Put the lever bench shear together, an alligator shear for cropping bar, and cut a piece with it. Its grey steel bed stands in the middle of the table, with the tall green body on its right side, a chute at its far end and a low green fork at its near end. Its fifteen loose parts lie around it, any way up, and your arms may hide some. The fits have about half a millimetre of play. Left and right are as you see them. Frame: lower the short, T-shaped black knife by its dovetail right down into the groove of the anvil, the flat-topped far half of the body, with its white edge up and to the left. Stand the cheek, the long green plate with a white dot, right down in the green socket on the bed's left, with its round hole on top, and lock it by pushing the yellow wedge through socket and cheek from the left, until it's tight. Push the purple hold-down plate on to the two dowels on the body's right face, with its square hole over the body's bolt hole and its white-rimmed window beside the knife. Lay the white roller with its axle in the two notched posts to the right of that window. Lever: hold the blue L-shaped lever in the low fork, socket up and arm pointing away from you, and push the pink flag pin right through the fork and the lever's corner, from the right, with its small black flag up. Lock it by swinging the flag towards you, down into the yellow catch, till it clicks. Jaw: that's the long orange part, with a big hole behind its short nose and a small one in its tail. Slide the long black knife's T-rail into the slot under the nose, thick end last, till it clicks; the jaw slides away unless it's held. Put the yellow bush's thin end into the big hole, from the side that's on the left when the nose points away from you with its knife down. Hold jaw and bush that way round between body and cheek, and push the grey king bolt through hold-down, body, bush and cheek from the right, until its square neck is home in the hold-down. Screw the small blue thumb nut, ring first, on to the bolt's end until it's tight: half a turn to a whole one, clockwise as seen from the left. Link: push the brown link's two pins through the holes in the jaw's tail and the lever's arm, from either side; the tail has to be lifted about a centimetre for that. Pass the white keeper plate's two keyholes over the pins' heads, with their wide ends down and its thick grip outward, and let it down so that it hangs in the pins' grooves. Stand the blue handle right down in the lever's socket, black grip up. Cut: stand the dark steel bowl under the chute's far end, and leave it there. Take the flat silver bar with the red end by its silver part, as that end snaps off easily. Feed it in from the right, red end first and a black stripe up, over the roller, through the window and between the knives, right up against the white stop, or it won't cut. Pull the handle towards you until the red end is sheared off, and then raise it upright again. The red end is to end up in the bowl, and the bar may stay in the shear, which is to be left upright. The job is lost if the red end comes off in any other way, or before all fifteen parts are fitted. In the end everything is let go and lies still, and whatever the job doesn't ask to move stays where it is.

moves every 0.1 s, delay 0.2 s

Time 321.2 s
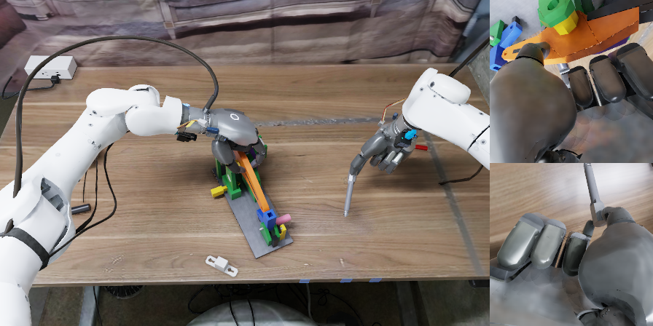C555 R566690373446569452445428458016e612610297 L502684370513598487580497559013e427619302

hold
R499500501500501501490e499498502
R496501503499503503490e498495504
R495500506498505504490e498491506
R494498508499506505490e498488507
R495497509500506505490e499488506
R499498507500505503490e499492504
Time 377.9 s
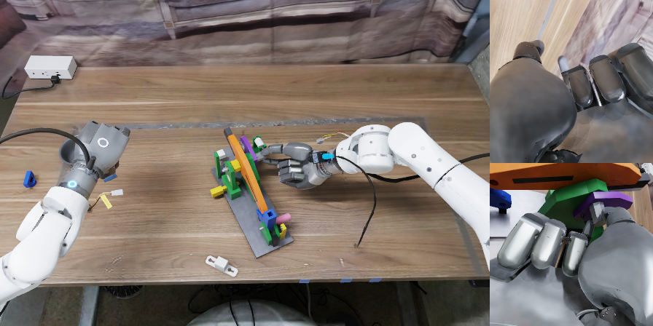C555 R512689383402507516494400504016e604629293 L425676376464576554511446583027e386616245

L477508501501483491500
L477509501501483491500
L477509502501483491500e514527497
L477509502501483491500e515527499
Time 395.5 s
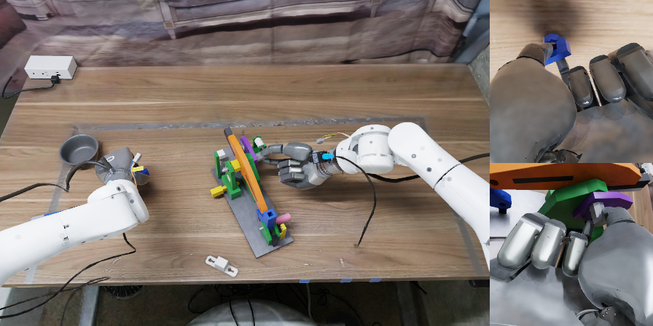C555 R512689383402507516494400504015e604629293 L433709381509598518426495567008e400623277

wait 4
L500502500
L500505500
L500505500
L500504499
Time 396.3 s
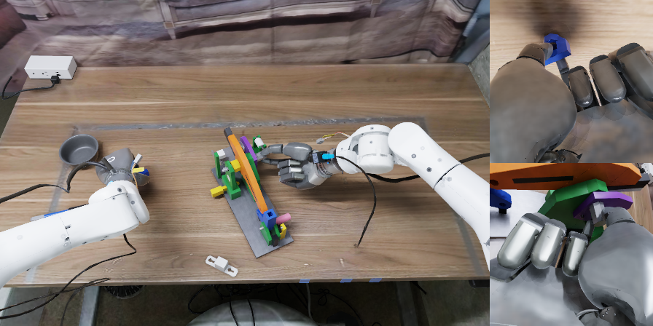C555 R512689383402507516494400504015e604629293 L433710381509598518426494567008e401624277

L500502500500501500520
L501501500500501500520
L500501499500500500513
hold
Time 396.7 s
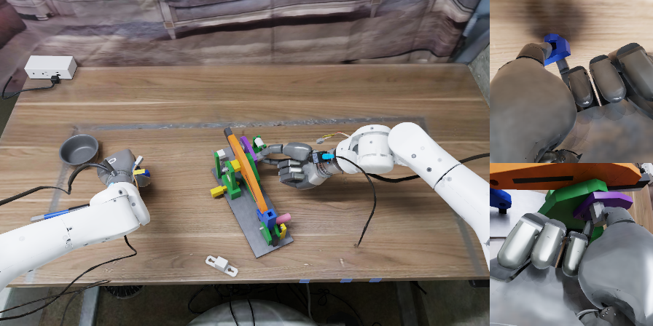C555 R512689383402507516494400504015e604629293 L433712381509598518426494567016e401624277

hold
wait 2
L499494500
L498488499
L498475499
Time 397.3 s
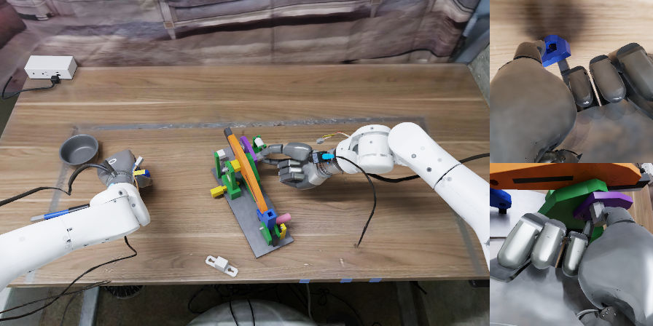C555 R512689383402507516494400504015e604629293 L433712381509598518426494567023e401624277

L499465499
L501474501501507505535
L502487501502513510535
L502499496500515511516
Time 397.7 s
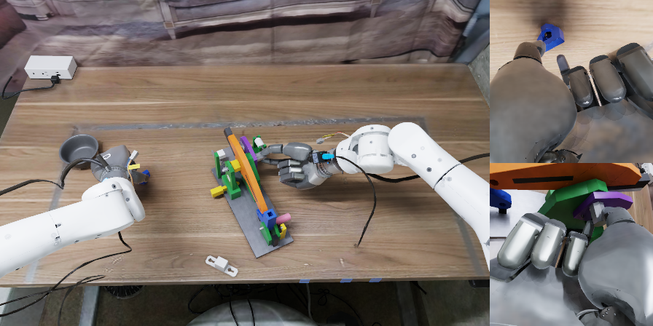C555 R512689383402507516494400504015e604629293 L432703380507598518427493568032e398620276

L502502495499516511500
L500500496500516512500
L500500496501516512500
L501501495500515512500
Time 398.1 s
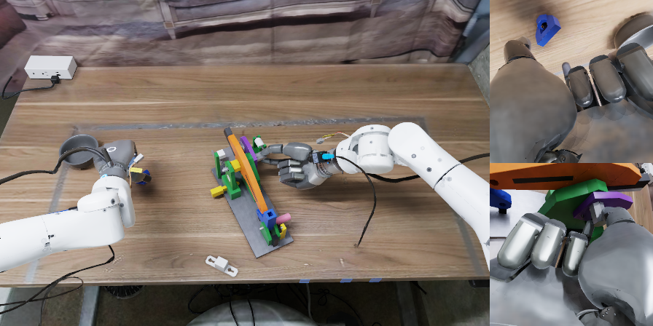C555 R512689383402507516494400504015e604629293 L433701380495598518446482582057e395614276

L500501495500515512500
L500499496500516512500
L499500496500515512500
L499500496500515511500
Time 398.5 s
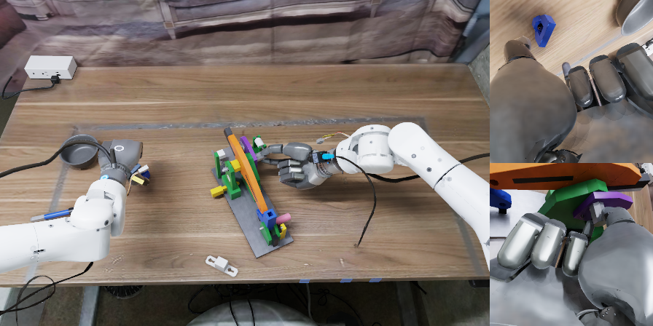C555 R512689383402507516494400504015e604629293 L434700379483596522470474592057e393609276

L498500497500515511500
L496500497500515512500
L497500498501515512500
L498500497501515512500
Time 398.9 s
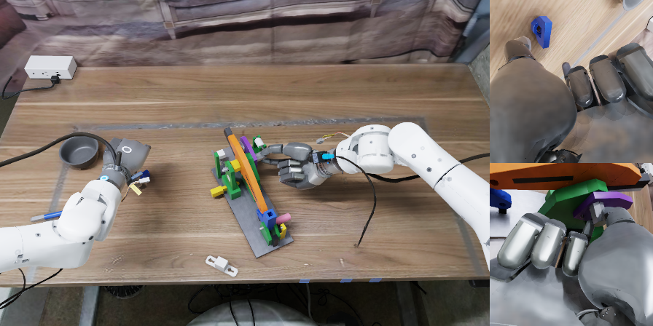C555 R512689383402506516494400504015e604629293 L435700378473592527496471596057e391604275

L497500497500514512500
L497499498500514512500e499485503
L498498499501515512500e499485503
L499497499501516512500
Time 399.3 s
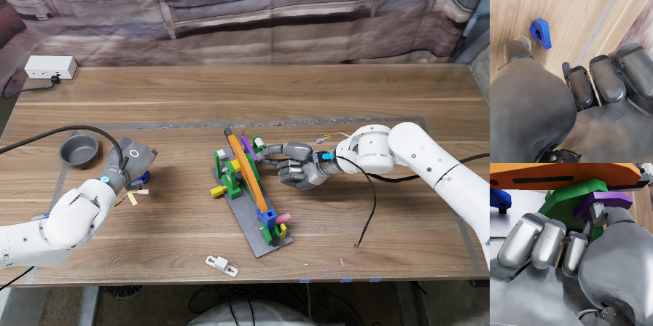C555 R512689383402506516494400504015e604629293 L435700377464587534522472594057e390601274

L499499498500515512500
L497498499501515512500
L498498499501515512500
L499498499501515512500
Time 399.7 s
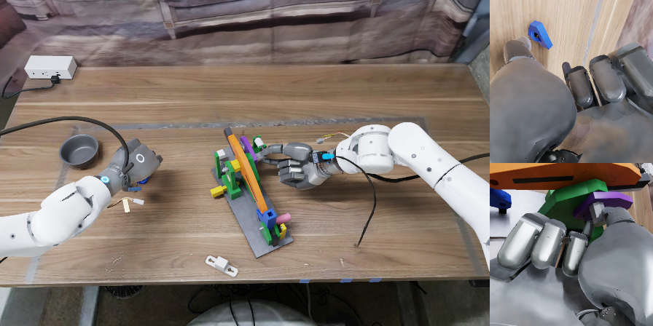C555 R512689383402506516494400504015e604629293 L435699376458580544547478585057e390596275

L499498500501515512500
L499498500501515512500
L500497499501515512500
L499500501500511508500
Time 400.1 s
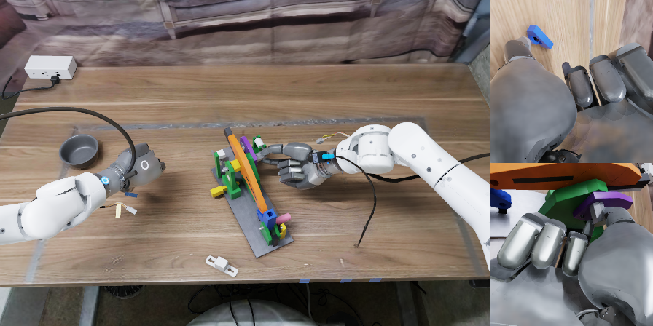C555 R512689383402506516494400504015e604629293 L435699375456572554568487572057e390592276

L498503503500508505500
L497506504501507505500
L497507503500506505500
L498507502500505505500
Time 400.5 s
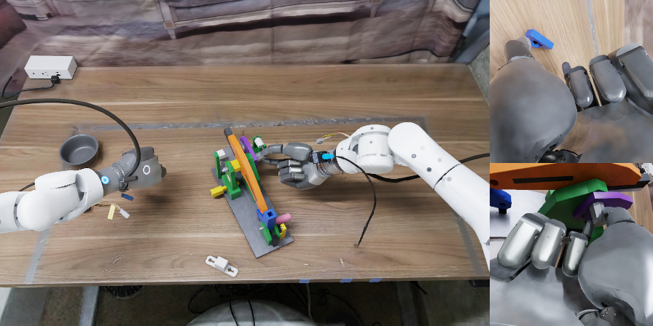C555 R512689383402506516494400504015e604629293 L435699375457567561579495561057e391590278

L499505501500503503500
L500503499
L500502498
L500501498
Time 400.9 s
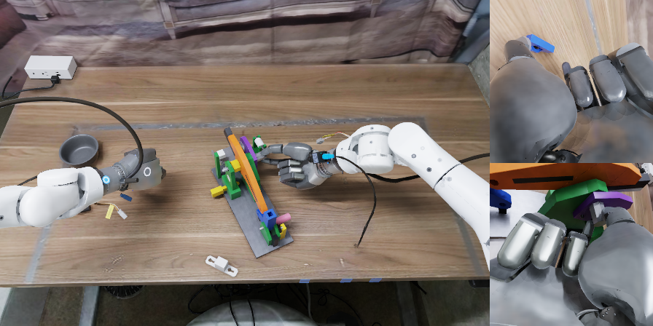C555 R512689383402506516494400504015e604629293 L434701377457564563582499557057e392589280

hold
hold
hold
hold
hold
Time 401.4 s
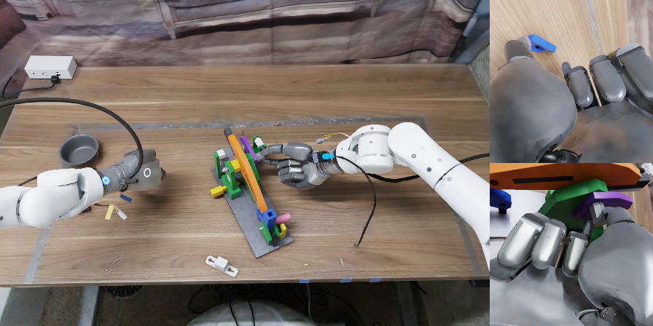C555 R512689383402506516494400504015e604629293 L434701376457564563582499557057e392590280

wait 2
L499507505500496500500
L499512509500492500500
L500511506500494500500
L500510504
L498510505
L498509505
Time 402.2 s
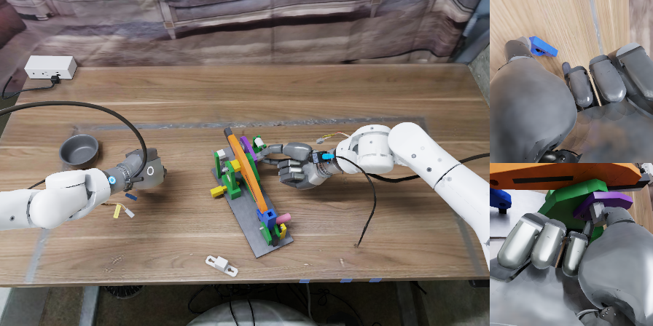C555 R512689383402506516494400504015e604629293 L434705378453565560578499562057e394592282

L498508504
L498506503
L499506503
L499507504
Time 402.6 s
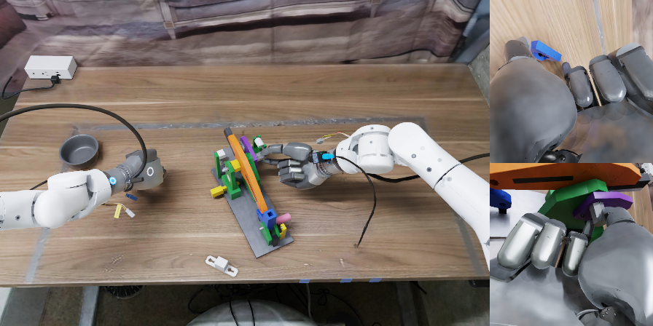C555 R512689383402506516494400504015e604629293 L433707380453565560578499563057e395594284

L499507503
L499504502500500500460
L500502501500500500460
L500501501500500500464
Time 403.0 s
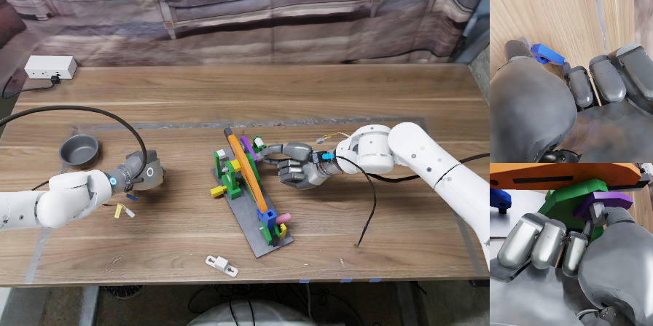C555 R512689383402506516494400504015e604629293 L432710381453565560578499563048e396595285

L501501500500500500464
L501501500500500500464
hold
hold
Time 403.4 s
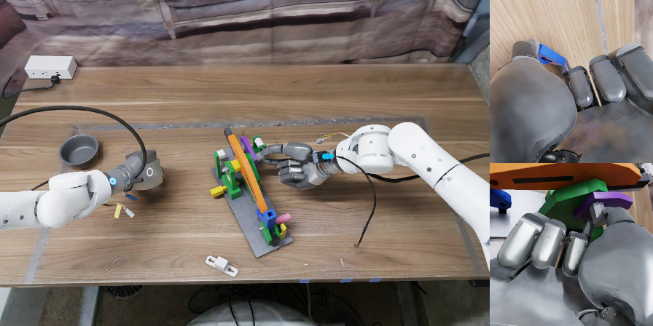C555 R512689383402506516494400504015e604629293 L432710381453565560578499562039e396596285

hold
hold
L502485499497496498490
L504469498494493496490
L509470500493490494490
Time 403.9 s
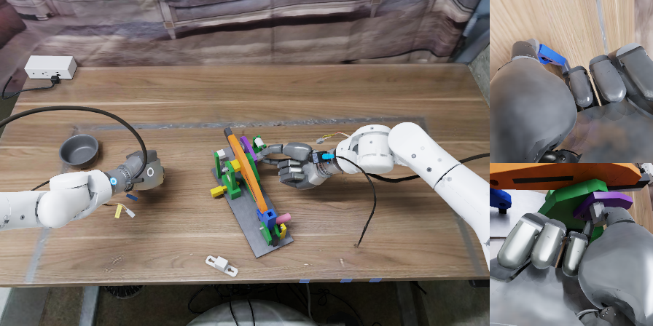C555 R512689383402506516494400504015e604629293 L432710381452566559577500563039e396595285

L512480502492488492490
L513491499491488492490
L512492499491488492490
L513491499491488492490
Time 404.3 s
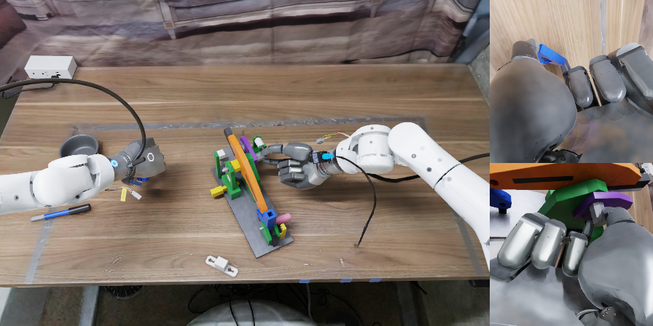C555 R512689383402506516494400504015e604629293 L434703379451575544568501574039e395590284

L513491500491488492490
L513491500491488492490
L511492500491488492490
L510494499490488493490
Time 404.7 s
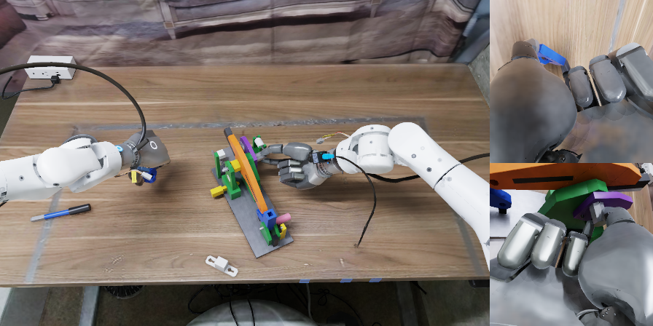C555 R512689383402506516494400504015e604629293 L439701377455587520551506586039e396589286

L510495499490487493490
L511494500491487492490
L510495499491488492490
L509495499490488493490
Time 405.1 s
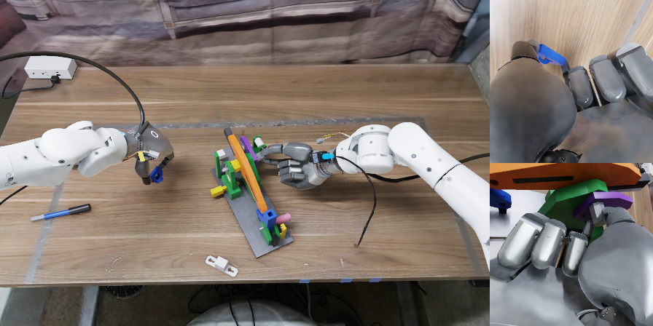C555 R512689383402506516494400504015e604629293 L444699376464593499535514593039e398588288

L510495499490487493490
L510494500491487492490
L509495499491487492490
L508496499490487493490
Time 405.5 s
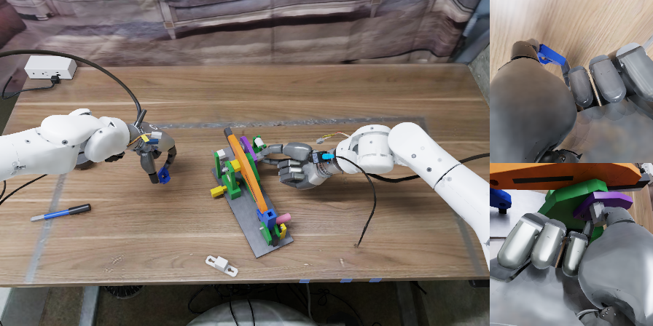C555 R512689383402506516494400504015e604629293 L448698374478595479519525595039e399589290

L509496499490487493490
L509495499491487493490
L508496499491487493490
L509496498490487492490
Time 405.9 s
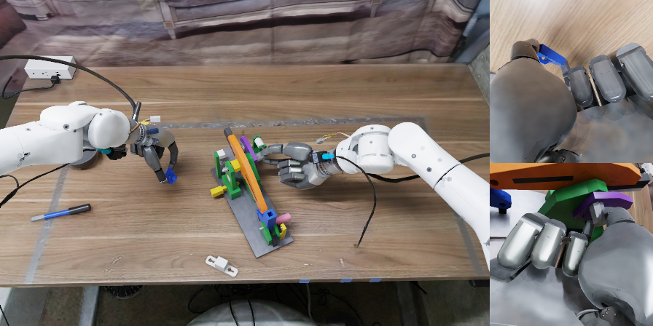C555 R512689383402506516494400504015e604629293 L452696373495593462504538592039e401590291

L509496498490487492490
L508496499490487493490
L508496499490487493490
L508496499490487493490
